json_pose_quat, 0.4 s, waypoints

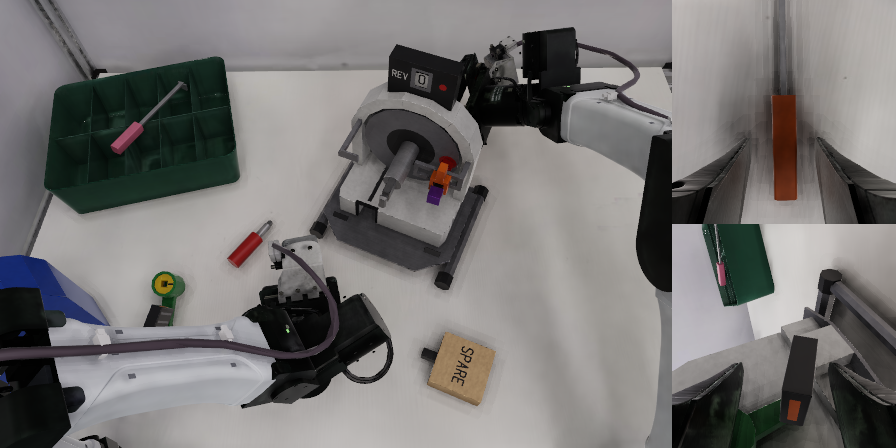R 508 -72 112, 35 84 -42, -13 -40 -91, 63. L 228 91 21, 70 13 -71, 18 -98 1, 44. Camera -3 6 703, 50 7 -86, 4 -100 -5
{"right": {"position": [0.508, -0.072, 0.112], "rotation": [0.525, -0.830, 0.152, -0.113], "gripper": 0.063}, "left": {"position": [0.228, 0.091, 0.021], "rotation": [0.033, -0.920, -0.087, -0.382], "gripper": 0.044}}

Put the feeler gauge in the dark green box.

{"right": {"position": [0.510, -0.076, 0.106], "rotation": [0.513, -0.834, 0.170, -0.111], "gripper": 0.060}, "left": {"position": [0.230, 0.090, 0.019], "rotation": [0.035, -0.920, -0.090, -0.381], "gripper": 0.039}}
